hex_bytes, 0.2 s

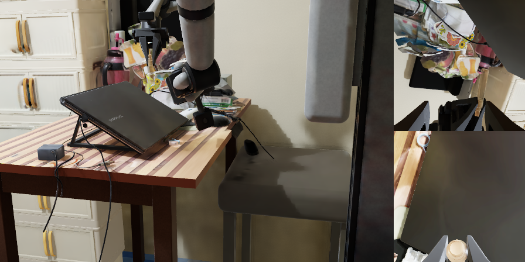R -132 113 1280, 2 83 -56, -100 2 1, 13. L -31 169 1119, -17 27 95, -92 29 -25, 39. Camera 307, 0 24 97, 100 1 0

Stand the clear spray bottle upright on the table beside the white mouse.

6619936C95FB7D0847FFF7F080880B8008008008F9
